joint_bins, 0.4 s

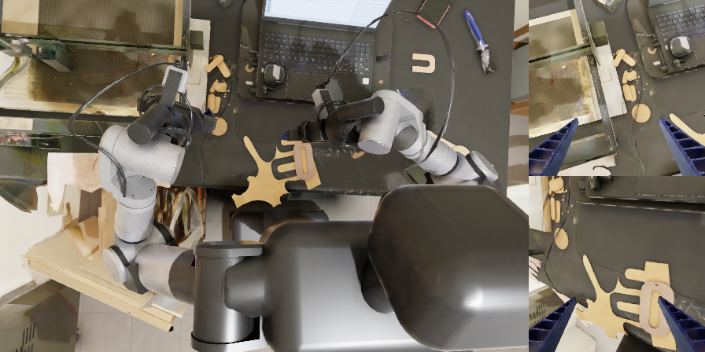R joints -40 -30 43 -116 -54 84 -28, 277 29 100, 7 47 -88, 10 -88 -46, 103. L joints -3 39 26 -139 54 101 87, 340 318 213, 54 -15 -83, -29 -96 -1, 103. Camera 159 202 992, 1 -9 -100, 0 -100 9

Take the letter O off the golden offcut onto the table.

82 147 189 140 125 154 192 255 128 128 128 128 128 128 128 255
